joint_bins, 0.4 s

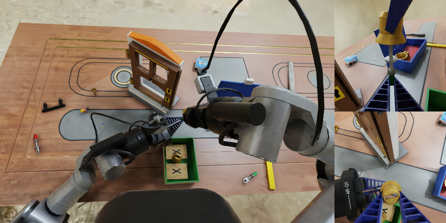R joints -75 -78 34 -132 -85 83 -31, 385 -141 207, 52 26 -81, 31 -94 -10, 27. L joints -23 23 -33 -116 48 30 117, 395 -125 121, 47 -88 -9, -88 -46 -15, 9. Camera 141 -7 723, 43 -10 -90, -5 -99 9

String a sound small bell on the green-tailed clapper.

135 131 134 125 140 122 130 0 128 128 128 128 128 128 128 0
